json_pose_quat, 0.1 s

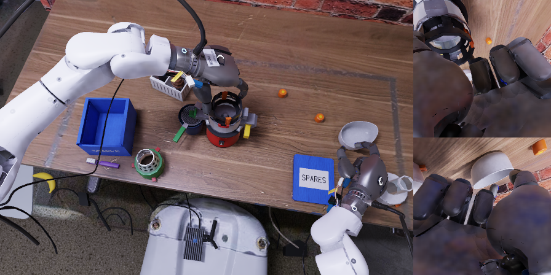R 510 -352 64, 74 18 -64, -32 94 -10, 26, tips -49 -146 230, -48 -179 231, -20 -138 138, 3 -141 131, 16 -149 122. L 530 19 177, -1 1 -100, 71 -70 -1, 76, tips -80 129 214, -82 219 214, -36 150 119, -14 155 117, 2 161 108. Camera 187 0 810, 36 6 -93, 17 -99 0
{"right": {"position": [0.510, -0.352, 0.064], "rotation": [0.421, -0.168, 0.891, 0.023], "gripper": 0.026, "thumb": [-0.049, -0.146, 0.230], "index": [-0.048, -0.179, 0.231], "middle": [-0.020, -0.138, 0.138], "ring": [0.003, -0.141, 0.131], "little": [0.016, -0.149, 0.122]}, "left": {"position": [0.530, 0.019, 0.177], "rotation": [0.006, -0.922, -0.388, 0.001], "gripper": 0.076, "thumb": [-0.080, 0.129, 0.214], "index": [-0.082, 0.219, 0.214], "middle": [-0.036, 0.150, 0.119], "ring": [-0.014, 0.155, 0.117], "little": [0.002, 0.161, 0.108]}}

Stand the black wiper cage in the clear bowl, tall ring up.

{"right": {"rotation": [0.421, -0.167, 0.891, 0.023], "gripper": 0.025, "index": [-0.048, -0.180, 0.232]}, "left": {"position": [0.530, 0.019, 0.174], "rotation": [0.005, -0.922, -0.388, 0.001], "gripper": 0.032, "index": [-0.082, 0.218, 0.214]}}
